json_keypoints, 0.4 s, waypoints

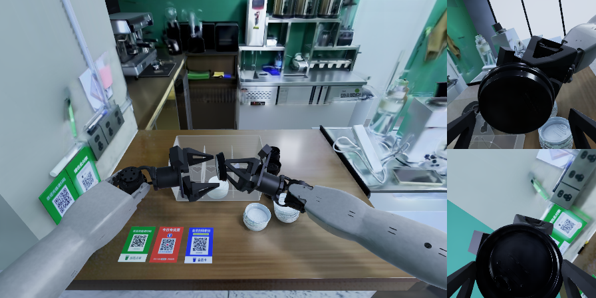R 623 49 238, 22 93 30, 53 15 -84, 80. L 613 89 235, 20 -98 0, -93 -19 -30, 89. Base. Camera 155 60 635, 81 0 -58, 0 -100 0
{"right": {"points": [596.7, -62.8, 201.9, 596.8, 41.2, 279.9, 649.5, 55.8, 195.9]}, "left": {"points": [589.2, 206.5, 234.8, 562.3, 78.5, 218.4, 664.3, 99.4, 251.5]}, "base": [0.0, 0.0, 0.000]}

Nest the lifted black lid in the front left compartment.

{"right": {"points": [596.6, -62.8, 201.5, 597.7, 41.6, 277.6, 648.1, 55.5, 197.6]}, "left": {"points": [591.9, 198.6, 238.6, 565.3, 70.3, 222.4, 667.7, 92.0, 256.3]}}
